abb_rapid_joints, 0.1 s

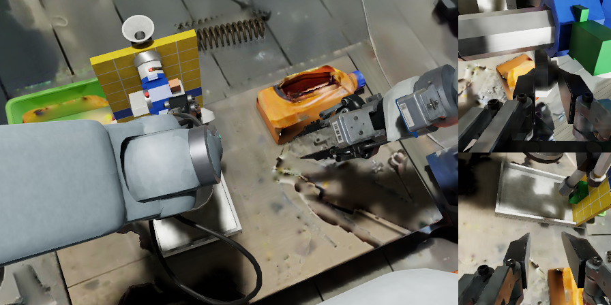R joints 58 -7 -101 124 28 -6 -50, 354 -201 225, 29 62 -73, 94 -2 35, 32. L joints -72 -78 104 -121 86 -31 14, 445 -66 264, 50 -31 -81, 84 -7 54, 20. Camera 100 30 984, 35 -15 -92, -39 -92 0
T_ROB_R: MoveAbsJ [58.0,-7.3,-101.5,124.4,27.8,-6.5,-49.6], vmax, fine, tool0;
T_ROB_R: g_MoveTo 31.5;
T_ROB_L: MoveAbsJ [-71.7,-77.7,103.8,-120.7,86.3,-30.7,14.3], vmax, fine, tool0;
T_ROB_L: g_MoveTo 19.9;

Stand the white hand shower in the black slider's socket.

T_ROB_R: g_MoveTo 32.1;
T_ROB_L: MoveAbsJ [-70.8,-78.2,104.2,-120.2,86.7,-30.4,15.1], vmax, fine, tool0;
T_ROB_L: g_MoveTo 0.0;
